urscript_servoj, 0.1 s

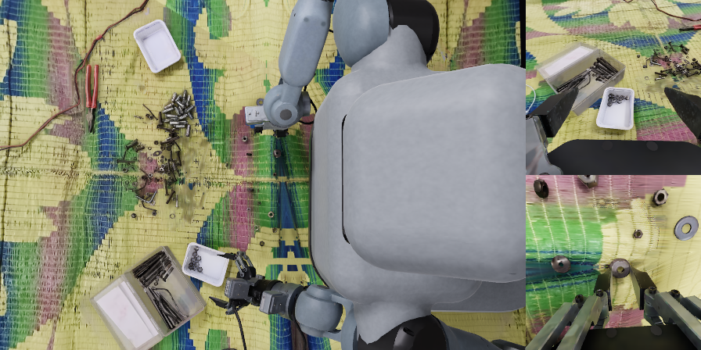R joints -52 39 -51 104 96 -19 54, 127 -197 16, 0 0 -100, 9 -100 0, 23. L joints 116 -72 -28 -123 -10 15 -2, 292 202 223, 79 -14 -59, -18 -98 -1, 101. Camera 174 20 1358, 0 -6 -100, -100 0 0
servoj([-0.9104, 0.6744, -0.8871, 1.8228, 1.6809, -0.3241, 0.9404]) # right
rq_move(196) # right
servoj([2.0172, -1.2592, -0.4927, -2.1527, -0.1770, 0.2541, -0.0423]) # left
rq_move(0) # left

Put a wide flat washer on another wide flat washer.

servoj([-0.9110, 0.6750, -0.8875, 1.8232, 1.6808, -0.3241, 0.9387]) # right
rq_move(205) # right
